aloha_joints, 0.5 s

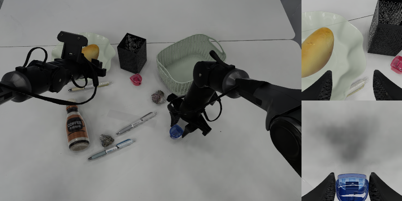R joints 24 121 -78 19 58 61, 316 -97 45, -18 22 -96, -74 -67 -2, 35. L joints -17 109 -67 4 3 -4, 485 166 125, 70 -21 -68, -27 -96 2, 45. Camera 22 -14 695, 51 0 -86, 1 -100 0
[-0.299, 1.904, -1.161, 0.064, 0.044, -0.075, 0.46, 0.420, 2.104, -1.360, 0.339, 1.016, 1.062, 0.36]

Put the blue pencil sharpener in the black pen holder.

[-0.324, 1.865, -0.927, 0.497, -0.434, -0.776, 0.44, 0.367, 2.049, -1.415, 0.616, 0.917, 1.159, 0.29]
